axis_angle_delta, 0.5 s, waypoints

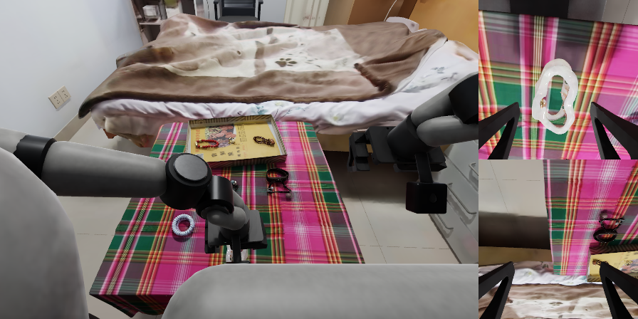R 348 -200 216, 32 -1 -95, 2 100 -1, 89. L 258 72 54, -1 -1 -100, -9 100 0, 74. Base. Camera 64 62 528, 70 1 -72, 0 -100 -1

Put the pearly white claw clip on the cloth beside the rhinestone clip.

left position: 0.3 -0.2 -1.7; rotation: 0.05 -1.00 -0.04 0.4; gripper: 7.4
